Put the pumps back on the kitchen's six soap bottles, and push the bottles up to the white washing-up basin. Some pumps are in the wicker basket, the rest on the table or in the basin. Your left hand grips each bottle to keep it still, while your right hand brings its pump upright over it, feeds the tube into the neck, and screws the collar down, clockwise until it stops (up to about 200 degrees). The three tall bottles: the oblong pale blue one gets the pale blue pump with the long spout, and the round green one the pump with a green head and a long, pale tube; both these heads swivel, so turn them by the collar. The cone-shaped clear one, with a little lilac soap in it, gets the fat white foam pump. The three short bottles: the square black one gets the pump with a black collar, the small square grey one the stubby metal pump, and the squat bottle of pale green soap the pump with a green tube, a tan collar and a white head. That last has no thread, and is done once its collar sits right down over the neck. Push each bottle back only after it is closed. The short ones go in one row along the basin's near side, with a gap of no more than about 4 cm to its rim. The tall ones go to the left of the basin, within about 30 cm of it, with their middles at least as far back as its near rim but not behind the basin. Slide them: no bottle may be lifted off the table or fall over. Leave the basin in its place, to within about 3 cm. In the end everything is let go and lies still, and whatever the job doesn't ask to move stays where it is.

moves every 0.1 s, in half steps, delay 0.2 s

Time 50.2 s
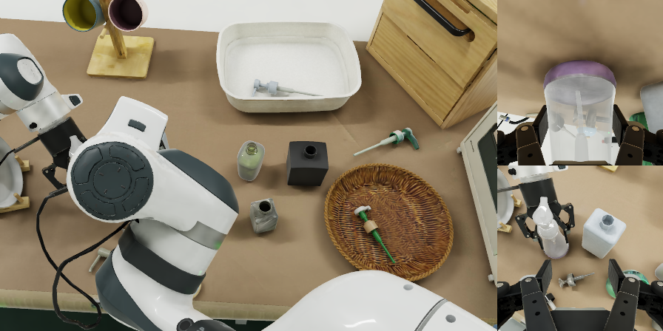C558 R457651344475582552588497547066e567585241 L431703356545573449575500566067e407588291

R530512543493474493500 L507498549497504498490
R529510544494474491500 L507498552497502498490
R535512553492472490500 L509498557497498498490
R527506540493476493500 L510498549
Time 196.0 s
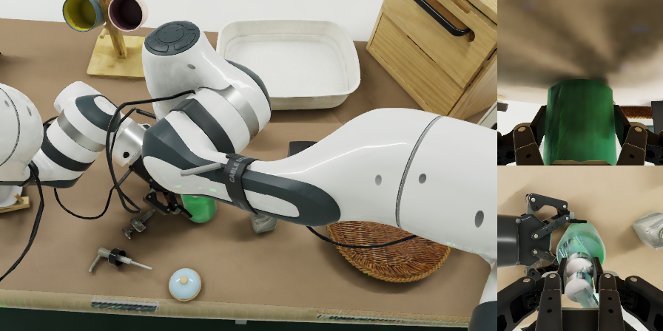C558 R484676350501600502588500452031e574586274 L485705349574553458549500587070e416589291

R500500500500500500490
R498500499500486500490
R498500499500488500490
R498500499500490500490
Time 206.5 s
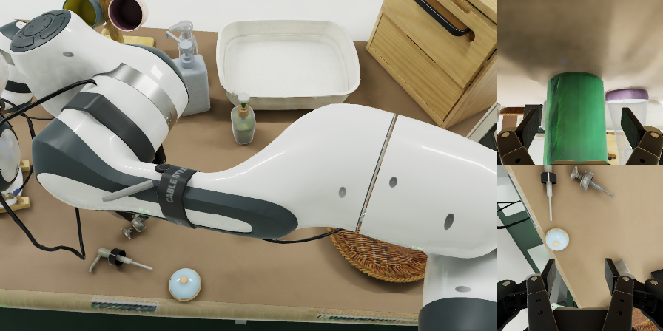C558 R468660328516598494535500594058e563594279 L443700424585552498504499600087e404611320

L472456454495508504500
L484454435494510506500
L491452416493510507500
L496450401493510507500
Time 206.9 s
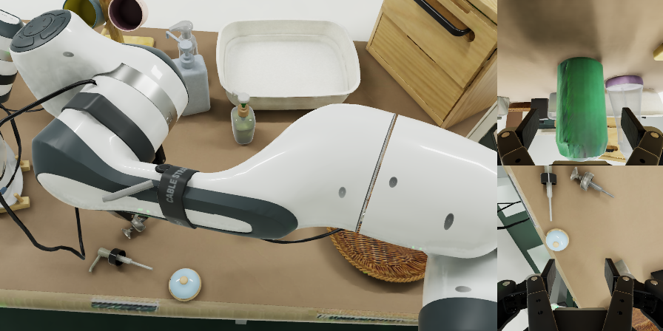C558 R468660328516598494535500594058e563594279 L438693421585553496506497600087e402607316

L497458411494508506500
R489510498 L498456406496508507500
R478520493 L496458401496508507500
R468528491 L496454391495510508500
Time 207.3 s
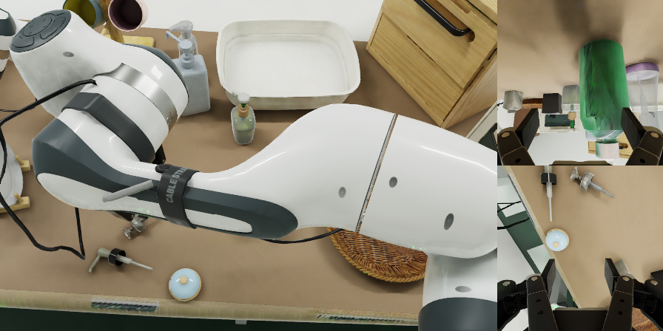C558 R468660328516598494535500594058e563594279 L438685412584555493510498600087e402600309

R468528491 L496462405496508507500
R457538489 L494460401496508507500
R447544490 L493458399496510507500
R436550488 L493454391496510507500
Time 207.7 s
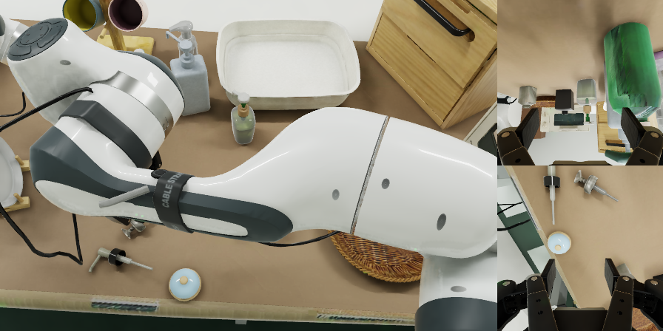C558 R465663327516599494534500594058e561595279 L437679402582557490513498599087e403594300

R442542491 L495462407497508505500
R430546491 L493460406497508505500
R422552493498506499500 L493460403496508507500
R425548495500506500500 L493466413496508507500
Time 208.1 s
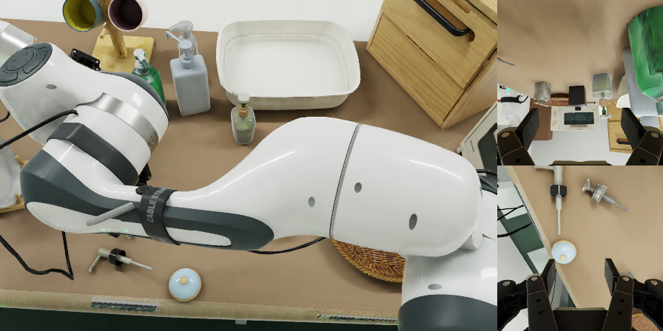C558 R460669324516598494534500594058e558598281 L437673391580558488517498599087e403588291

R423552494498506499500 L495476433495506504500
R427552496500506500500 L498486454493504503500
R433546498500508500500 L499496468493502503500
R439542499500508500500 L498502477493502503500
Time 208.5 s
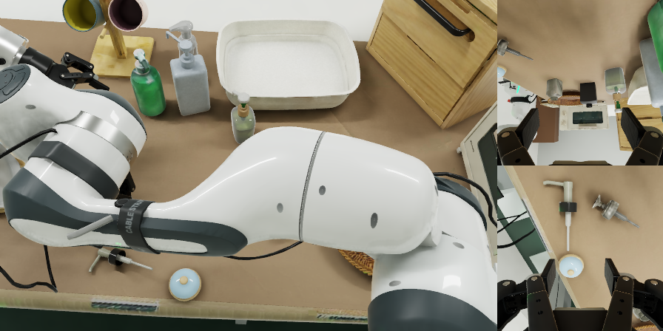C558 R451676322516598494534501594058e552603283 L436668383579560486519497598087e402585283

R453530503501506498500 L497504479493502503500
R459526505501506498500 L496502481493502503500
R465522504501506498500 L498500485
R467522503501506498500 L499496490
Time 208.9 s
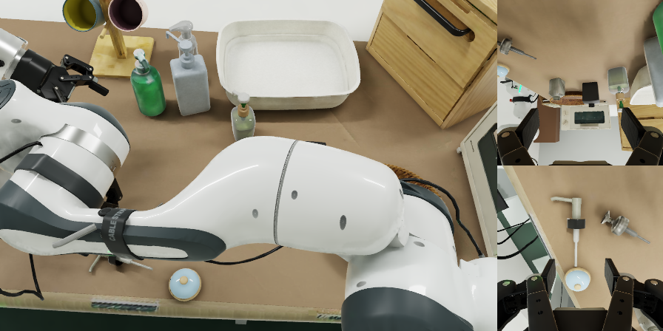C558 R446680321515599493534501594058e547608284 L436669382578560485520499598087e402585282

R470522502502506497500 L499496494
R473522502500506496500
R473522502500506496500
R476524501500506496500
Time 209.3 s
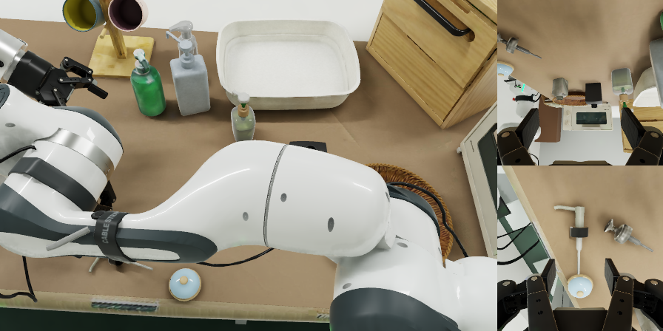C558 R443682321514599493535501594058e545611284 L436668380578560483521501598087e402584282

R482520503502506494500
R487516501502506494500
R492512502502506494500
R496508502502506494500
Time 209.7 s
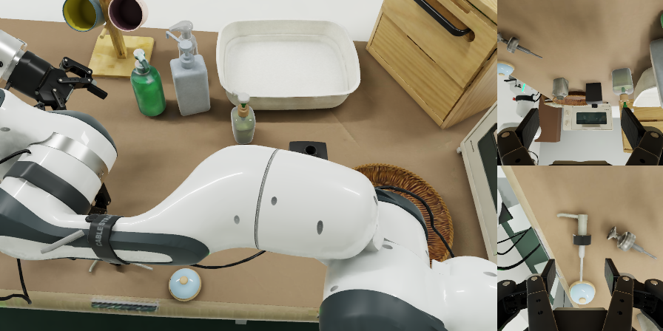C558 R440684320514599493535502594058e543613284 L436668380578560483520501598087e402584282

R498508503502506494500
R498508503502506494500
R494506501500504496500
R492500505
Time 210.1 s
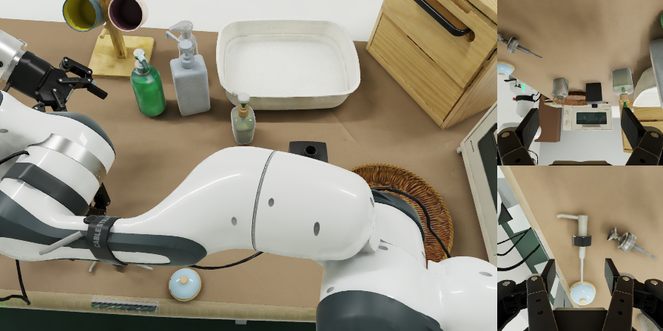C558 R440685320515599493536501593058e542615284 L436668380578560483520501598087e402584282

R491494506
R496490507
R498490506
R501494503
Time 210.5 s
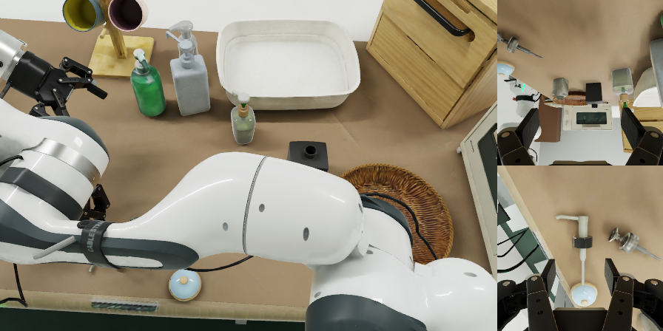C558 R439686320517598493537500593058e540617284 L436668380578560483520501598087e402584282

hold
hold
R502502497
R502502497
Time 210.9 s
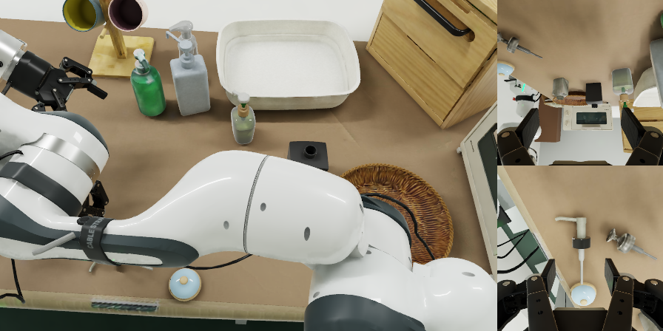C558 R439685321516598493537500593058e540617284 L436668380578560483520501598087e402584282

R502502497
R502502497
R502502497
R502502497
R502500497
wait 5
R504524498
R509550496
R512576496
R517586496
R517570499
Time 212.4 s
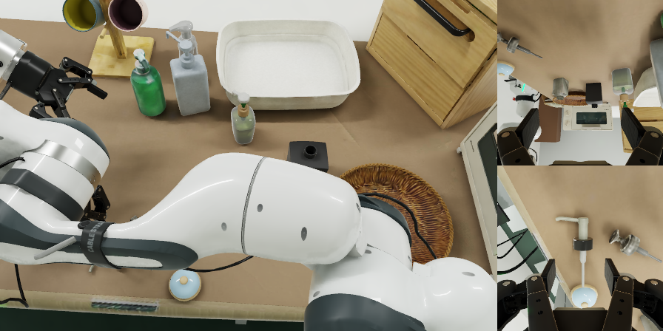C558 R439691320517598493536501593058e540617285 L436668380578560483520501598087e402584282

R517556499
R514542500
R513534499
R510522499
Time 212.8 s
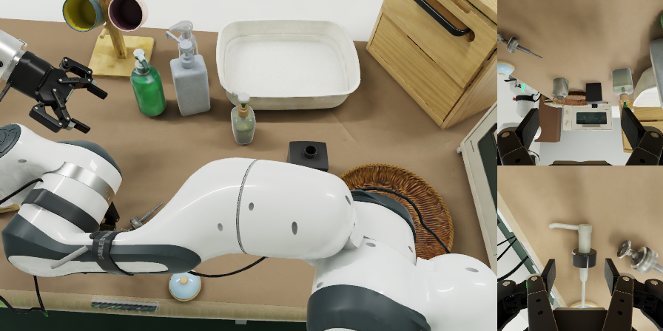C558 R441703319517598492535502594058e541617286 L436668380578560483520501598087e402584282

R509518501503504502500
R507514504503504502500
R504514505505504503500
R503512507505504503500
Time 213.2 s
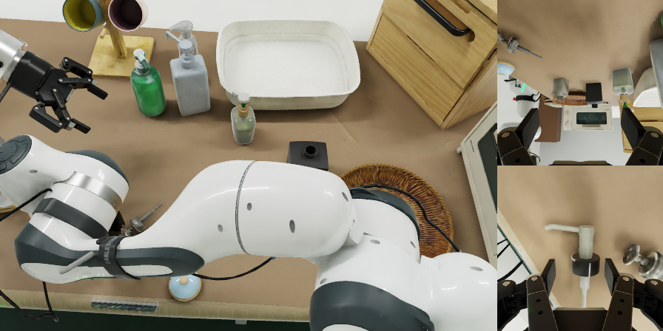C558 R443707318518598492535502594058e542617287 L436668380578560483521501598087e402584282

R503512507505504503500
R503512507505504503500
R502508508505504503500
R502506508505504503500
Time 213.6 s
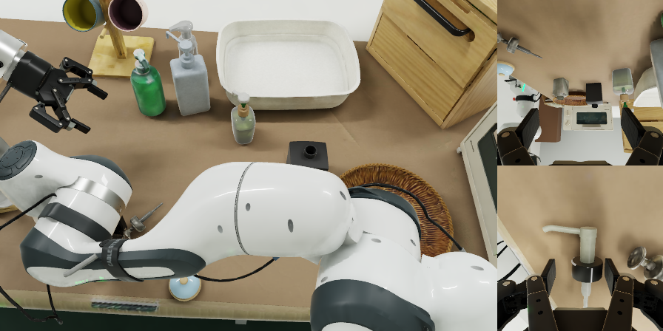C558 R443710318518598491535502594058e542617287 L436668380578560483521501598087e402584282

R501502510506504502500
R501498510506504502500
R500496512505504503500
R500496512505504503500
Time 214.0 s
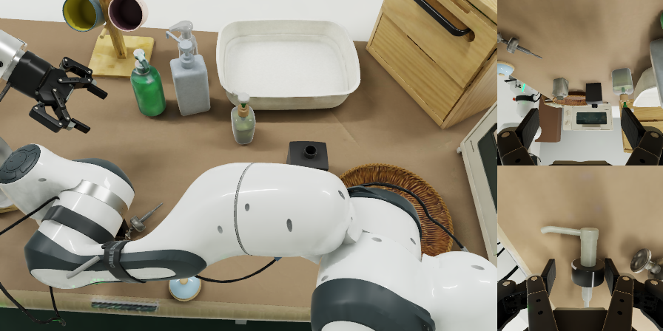C558 R444711317518598491535502593058e543617287 L436668380578560483521501598087e402584282

R500494512505504503500
R498494511505504503500
R499494509506502502500
R501496506504502500460
R501498503503500499460
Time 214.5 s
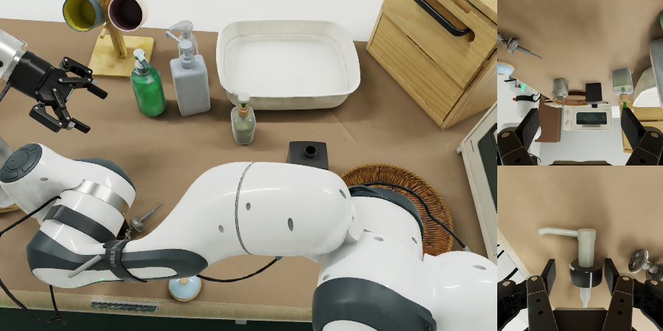C558 R443711318517598492537501593058e543616287 L436668380578560483521501598087e402584282

R502500501502500501460
R499502502500500500461
R500502500500500500466
R500502500500500500466
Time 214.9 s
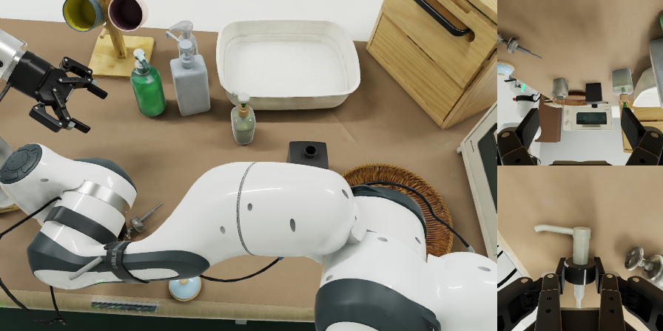C558 R444710319516598493537500593034e543615287 L436668380578560483521501598087e402584282

R500502500500500500466
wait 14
R497478501
R496456502
R496426502499500502490
R496398502498498503490
R497400501
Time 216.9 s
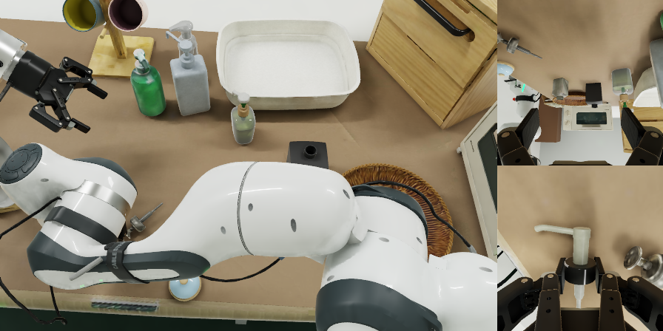C558 R443709319516599494537500593034e544614287 L436668380578560483521501598087e402584282

R503392499490494508490
R508392495484490514490
R512388496478488519490
R516414494481490514490
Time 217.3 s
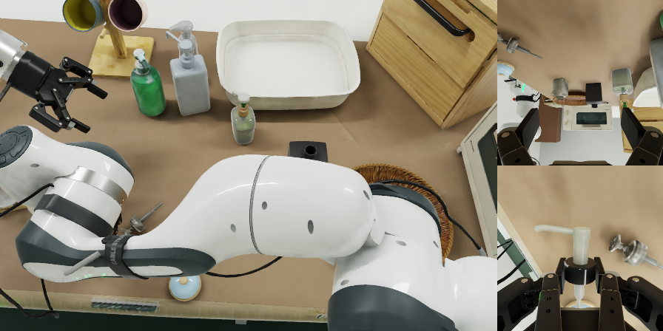C558 R442696321512599496537499593034e547610285 L436668380578560483521501598087e402584282

R523414491482486517490
R523412486482484522490
R521400485480482528490
R517412487485484524490
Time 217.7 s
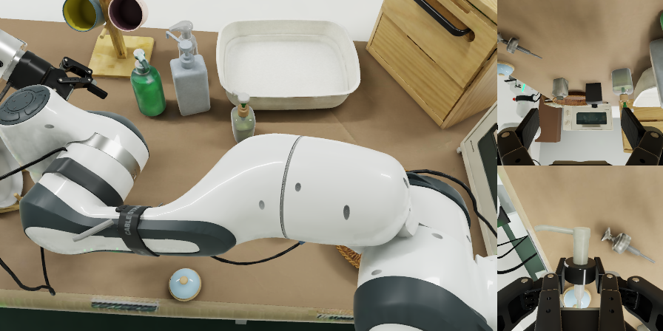C558 R444684323504599490533508594034e553604285 L436668380578560483521501598087e402584282

R520408491486484526490
R516404489486482529490
R516396489484482533490
R515410491487484527490
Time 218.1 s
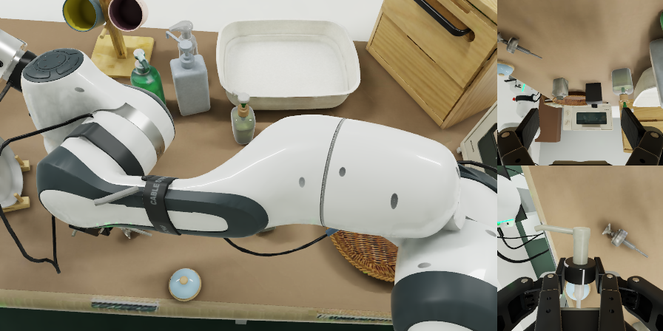C558 R447672324492598484527517595034e561598284 L436668380578560483521501598087e402584282

R518406495489484529490
R516404494490482531490
R518394495489480536490
R514414492491484530490
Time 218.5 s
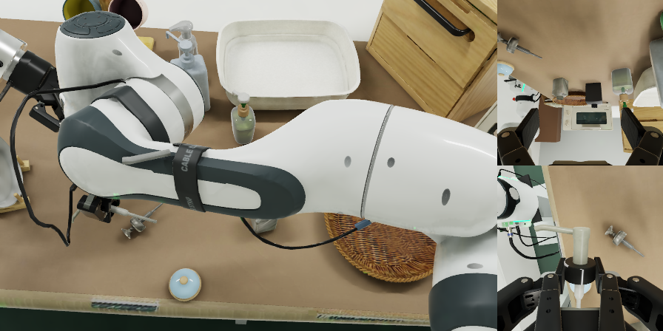C558 R450661325481596479520525595034e568593282 L436668380578560483521501598087e402584282

R533426504492484531490 L523506498500498500500
R546438510494482536490 L545510496500496500500
R554444515493480538490 L559516492
R569454522494482539490 L576520489499492502500
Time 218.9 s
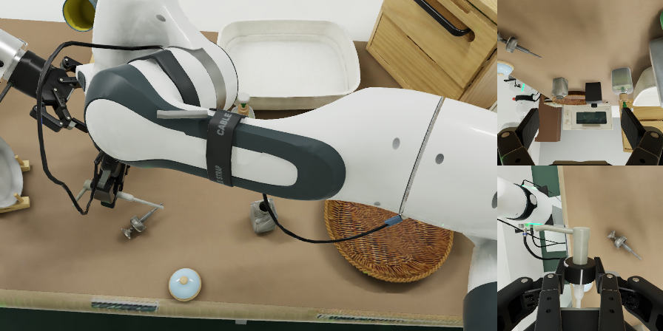C558 R454652328470592474512531594034e575588278 L437668381578560484520500598087e403584282

R572462524496482540490 L584522482499490502500
R575468524498482541490 L591522479499490502500
R555470514500486533490 L573514475499492502500
R554470515502486534490 L571512474499490502500
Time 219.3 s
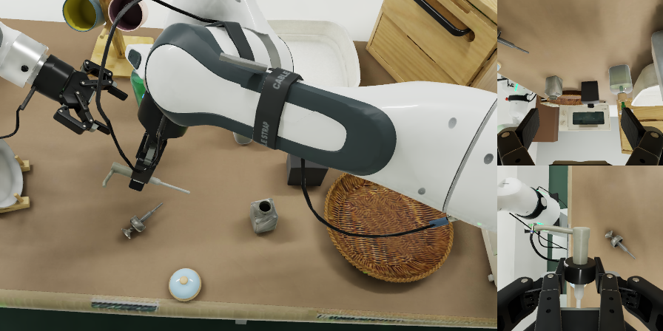C558 R466649334457584468501537593034e581584273 L449672382579560485519499598087e405584281

R554466515504484535490 L573512475499490502500
R563462521503484540490 L582516476499488502500
R551462513502484534490 L568514474498490503500
R554460513501484536490 L570514476498490503500
